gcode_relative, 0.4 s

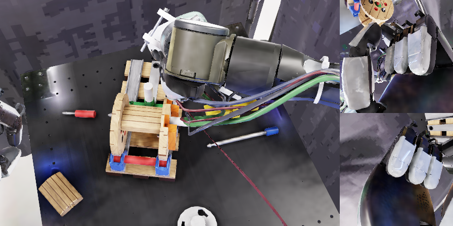R 507 -42 132, -15 32 -93, -96 19 22, 0, tips 34 82 66, 33 57 71, 25 75 6, 39 75 -6, 52 74 -22. L 456 212 182, 0 -64 -77, 91 -32 27, 0, tips 24 -80 64, 23 -53 66, 23 -72 9, 39 -70 -3, 56 -67 -12. Camera 171 74 698, 47 -14 -87, -29 -96 0

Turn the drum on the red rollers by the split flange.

T1 G91 G1 X12.8 Y7.6 Z-4.4 A1.8 B-1.1 C2.3 S0.0
